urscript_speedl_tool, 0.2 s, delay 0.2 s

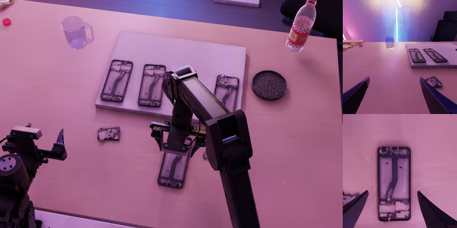R 18 1023 522, -9 92 -39, -98 -1 22, 86. L -351 935 542, 17 12 98, 98 2 -17, 88. Camera 1066, 0 84 54, 100 0 0

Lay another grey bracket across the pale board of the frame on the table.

speedl(in_tool([0.000, 0.000, 0.000, 0.00, 0.00, 0.00]), a=5) # right
rq_move(0) # right
speedl(in_tool([0.000, 0.000, 0.000, 0.00, 0.00, 0.00]), a=5) # left
rq_move(0) # left
